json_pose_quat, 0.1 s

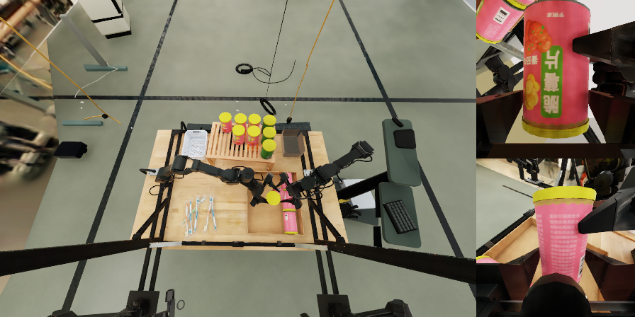R -117 -204 166, -25 79 -55, 90 40 16, 68. L -135 -176 203, -47 -87 -15, 70 -47 54, 69. Camera -287 -8 1014, 40 2 -91, 1 -100 -1
{"right": {"position": [-0.117, -0.204, 0.166], "rotation": [0.353, -0.446, -0.759, -0.315], "gripper": 0.068}, "left": {"position": [-0.135, -0.176, 0.203], "rotation": [0.481, 0.735, 0.185, -0.441], "gripper": 0.069}}

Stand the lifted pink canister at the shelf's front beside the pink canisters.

{"right": {"rotation": [0.352, -0.446, -0.760, -0.315], "gripper": 0.080}, "left": {"position": [-0.135, -0.176, 0.202], "gripper": 0.054}}
